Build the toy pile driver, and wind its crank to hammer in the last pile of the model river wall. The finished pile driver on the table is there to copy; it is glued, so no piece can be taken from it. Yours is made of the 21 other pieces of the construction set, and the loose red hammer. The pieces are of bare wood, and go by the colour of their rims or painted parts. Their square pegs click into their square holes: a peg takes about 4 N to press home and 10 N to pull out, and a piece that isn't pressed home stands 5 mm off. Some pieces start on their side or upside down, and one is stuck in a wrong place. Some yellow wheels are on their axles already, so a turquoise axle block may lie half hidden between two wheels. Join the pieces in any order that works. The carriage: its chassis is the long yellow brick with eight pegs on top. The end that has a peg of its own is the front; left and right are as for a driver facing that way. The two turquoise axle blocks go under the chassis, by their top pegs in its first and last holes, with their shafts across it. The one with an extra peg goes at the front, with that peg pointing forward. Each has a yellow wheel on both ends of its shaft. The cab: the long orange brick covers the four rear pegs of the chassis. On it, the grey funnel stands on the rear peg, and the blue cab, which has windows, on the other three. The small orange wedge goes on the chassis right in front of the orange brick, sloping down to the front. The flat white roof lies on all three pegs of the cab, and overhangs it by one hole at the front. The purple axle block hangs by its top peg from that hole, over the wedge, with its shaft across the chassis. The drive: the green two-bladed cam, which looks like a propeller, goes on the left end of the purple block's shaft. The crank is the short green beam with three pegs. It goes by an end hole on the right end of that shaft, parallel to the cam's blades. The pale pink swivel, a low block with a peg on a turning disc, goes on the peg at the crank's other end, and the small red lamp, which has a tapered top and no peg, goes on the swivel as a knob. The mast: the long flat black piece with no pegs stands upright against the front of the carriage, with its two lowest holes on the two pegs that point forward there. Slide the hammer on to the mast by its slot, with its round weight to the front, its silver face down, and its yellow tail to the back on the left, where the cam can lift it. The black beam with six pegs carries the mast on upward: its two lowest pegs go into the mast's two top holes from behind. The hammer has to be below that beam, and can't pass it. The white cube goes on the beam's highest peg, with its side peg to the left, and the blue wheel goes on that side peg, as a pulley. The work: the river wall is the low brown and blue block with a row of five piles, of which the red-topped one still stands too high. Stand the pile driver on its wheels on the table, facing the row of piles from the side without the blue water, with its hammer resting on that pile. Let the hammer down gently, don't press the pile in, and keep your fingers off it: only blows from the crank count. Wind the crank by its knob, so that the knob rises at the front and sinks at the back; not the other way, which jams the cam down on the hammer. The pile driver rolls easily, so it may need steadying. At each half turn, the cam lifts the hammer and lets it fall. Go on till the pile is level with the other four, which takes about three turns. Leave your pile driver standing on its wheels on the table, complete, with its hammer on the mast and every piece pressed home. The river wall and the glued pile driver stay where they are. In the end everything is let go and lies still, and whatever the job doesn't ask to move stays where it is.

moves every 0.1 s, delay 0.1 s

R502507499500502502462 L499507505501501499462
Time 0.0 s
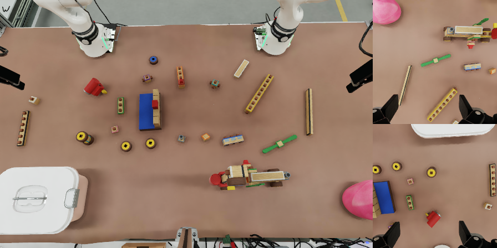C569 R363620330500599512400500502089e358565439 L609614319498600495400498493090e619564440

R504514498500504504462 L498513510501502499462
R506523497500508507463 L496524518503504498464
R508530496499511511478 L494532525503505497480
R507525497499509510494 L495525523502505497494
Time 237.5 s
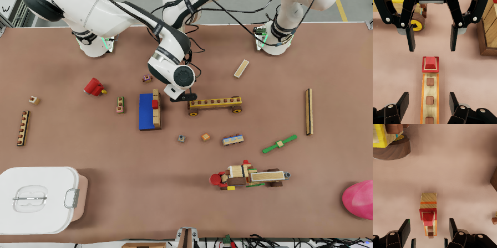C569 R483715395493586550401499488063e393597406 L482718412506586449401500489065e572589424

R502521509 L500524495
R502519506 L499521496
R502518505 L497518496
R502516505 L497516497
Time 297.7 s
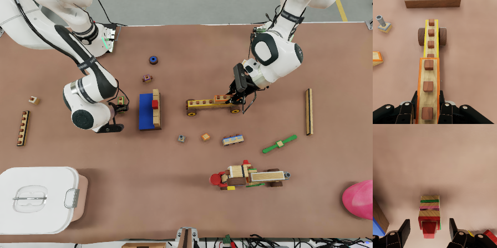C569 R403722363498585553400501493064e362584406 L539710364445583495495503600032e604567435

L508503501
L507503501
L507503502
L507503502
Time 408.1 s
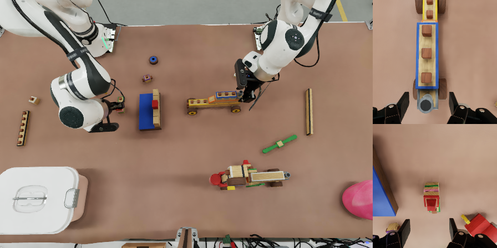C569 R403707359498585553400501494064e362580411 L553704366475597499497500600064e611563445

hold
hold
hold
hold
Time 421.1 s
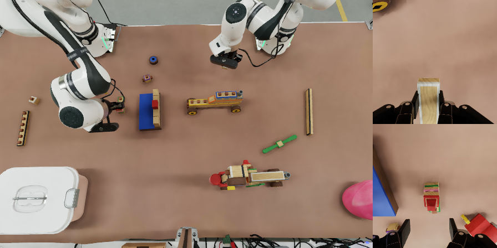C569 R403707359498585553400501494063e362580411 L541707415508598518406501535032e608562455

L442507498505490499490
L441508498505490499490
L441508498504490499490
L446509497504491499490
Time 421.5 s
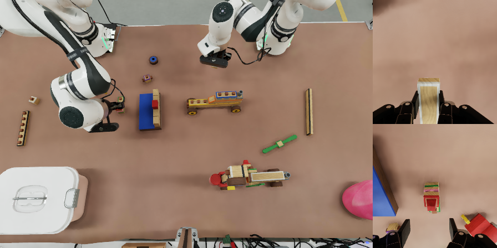C569 R403707359498585553400501494063e362580411 L527705416505598520404500526032e603564449

L446509496503492499490
L445509494503492498490
L452510493502493498490
L449510492502493498490
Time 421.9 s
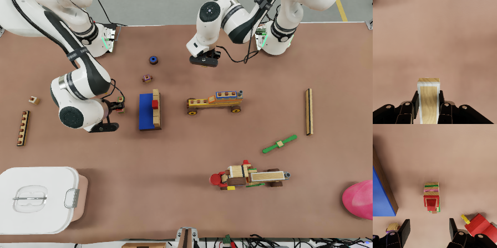C569 R403707359498585553400501494063e362580411 L512703416503598522402499518032e596567444

L447511492502492498490
L455512492502494498490
L452513492502493498490
L450514491502493498490
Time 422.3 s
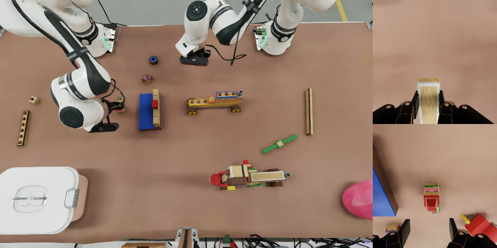C569 R403707359498585553400501494063e362580411 L500702416501597523401498511032e591570440

L458514491501494498490
L454514491501494497490
L451515490501493497490
L460515490501494498490
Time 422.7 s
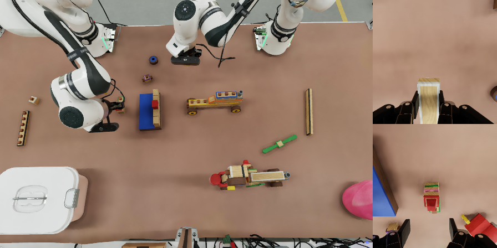C569 R403707359498585553400501494063e362580411 L491701416500597523400498506032e586573437

L457517489501493498490
L456518488501492498490
L451517487501492497490
L447517487501492497490
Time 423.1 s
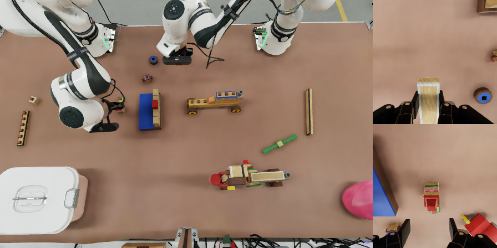C569 R403707359498585553400501494063e362580411 L480699416498597523400498500032e581577434

L446519487501491497490
L447521486501491498490
L449523486501491498490
L451523485501491498490
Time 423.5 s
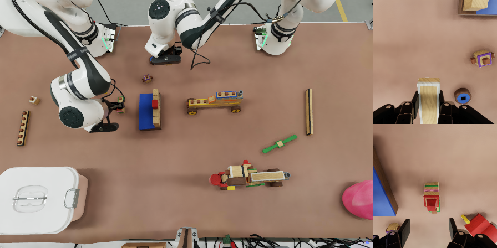C569 R403707359498585553400501494063e362580411 L467698416497597524400498493032e574583432

L453523485501491498490
L454524485500491497490
L456525486500491497490
L457526486500491497490
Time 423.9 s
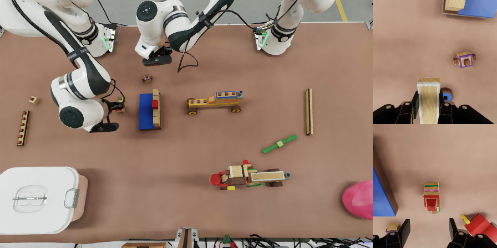C569 R403707359498585553400501494063e362580411 L455698415495597525401498485032e567590430

L458528486500491498490
L460529485500491498490
L462532484500490498490
L463534484500489498490
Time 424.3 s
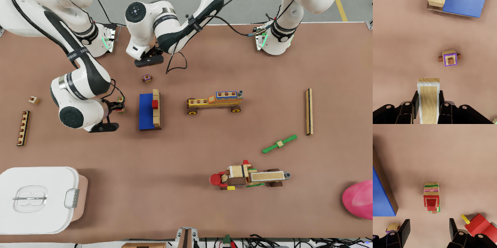C569 R403707359498585553400501494063e362580411 L445699416493596525402499478032e560597429

L472533485500491498490
L477536485500492498490
L482538486500492498490
L485538486500491498490
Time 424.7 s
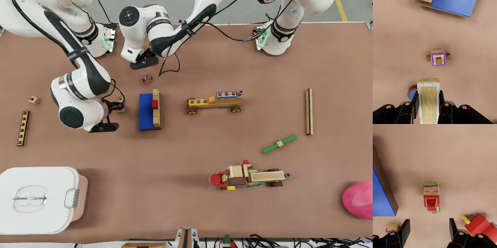C569 R403707359498585553400501494063e362580411 L437702415491596526404499471032e555605429

L488536487500492498490
L490535487499494498490
L492534488499496499490
L493535488499496499490
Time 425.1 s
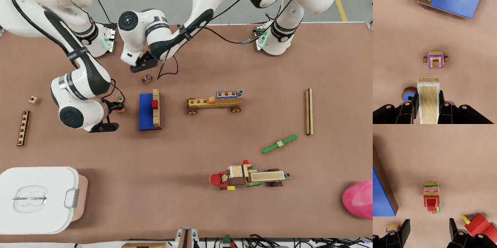C569 R403707359498585553400501494063e362580411 L436705415491596526406500467032e554608429

L494535488499497499490
L494536487499497499490
L493534487499497499490
L493531488499497500490
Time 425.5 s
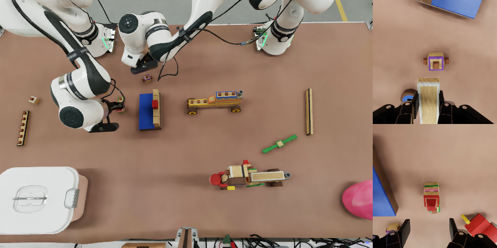C569 R403707359498585553400501494063e362580411 L436708415492596527406501467032e553609429

L493528488499497500490
L494527488498497500490
L494526488498497500490
L495526489499497499490
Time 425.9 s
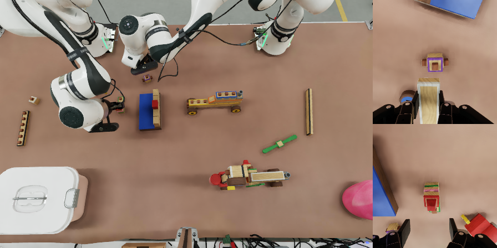C569 R403707359498585553400501494063e362580411 L436708414491596526406500466032e553610429

L496525490
L497522493
L498516497
L499509499
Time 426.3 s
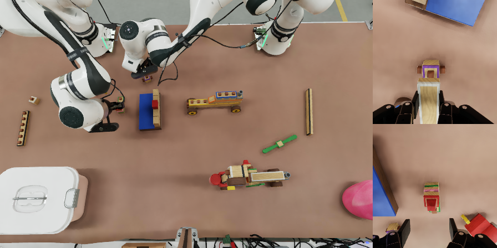C569 R403707359498585553400501494063e362580411 L434714411491596525407501464032e551614428

hold
L501496502
L503495502
L504496502
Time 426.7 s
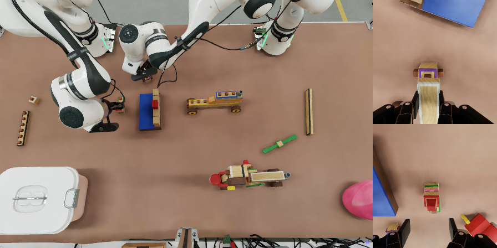C569 R403707359498585553400501494063e362580411 L433715411490596525407500464032e550617428

L505497502
L505497501
L505497501
L504497501
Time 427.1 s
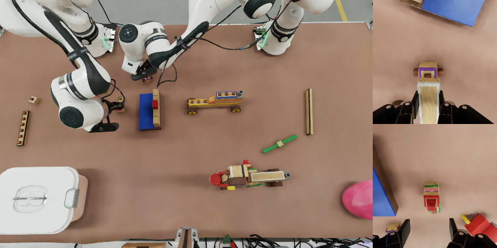C569 R403707359498585553400501494063e362580411 L433715411491596525407501464032e550617428

L504497501
L504498500
L503499500
L503501500
